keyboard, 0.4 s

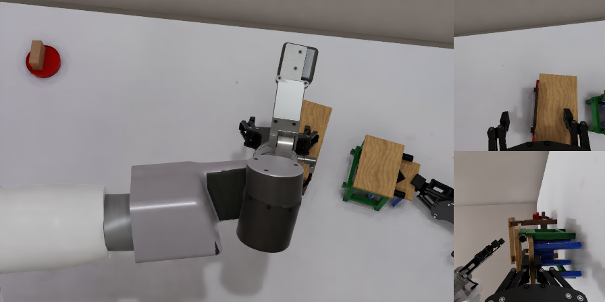R 298 921 278, -78 -1 62, -1 100 1, 7. L 76 824 330, 11 78 62, 98 -1 -18, 72. Camera 993, 0 94 34, 100 0 0

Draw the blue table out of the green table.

R> x7 L> d105 f12 s47 e4
